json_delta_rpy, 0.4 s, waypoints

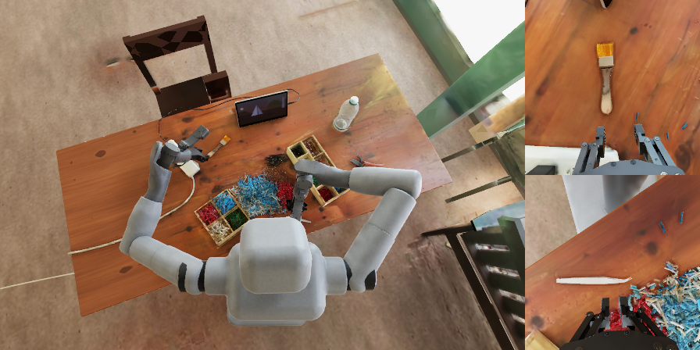R 248 -108 67, -32 7 -94, 19 98 1, 12. L 502 285 112, 39 -33 -86, -65 -76 0, 37. Camera 17 36 1271, 31 -1 -95, -1 -100 0

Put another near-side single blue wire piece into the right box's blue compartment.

{"right": {"position": {"x": -67.7, "y": 97.0, "z": -22.7}, "rotation": {"roll": -0.6, "pitch": -1.0, "yaw": 24.6}, "grip": 0.16}, "left": {"position": {"x": -0.1, "y": -0.2, "z": -0.2}, "rotation": {"roll": -0.1, "pitch": 0.0, "yaw": 0.0}}}
